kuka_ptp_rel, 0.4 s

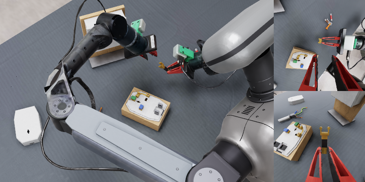R joints 6 134 -38 -84 -62 67, 376 -72 109, 60 56 -58, 66 -75 -4, 11. L joints -43 160 -82 -20 64 -31, 411 -6 225, -20 -49 -85, -61 -62 50, 29. Camera -28 461 1132, 36 -33 -87, -68 -73 0

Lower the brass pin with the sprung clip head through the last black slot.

R: PTP_REL {A1 -2.04, A2 3.11, A3 2.88, A4 -12.10, A5 -1.26, A6 3.17}
R: GRIP(0.0)
L: GRIP(29.6)
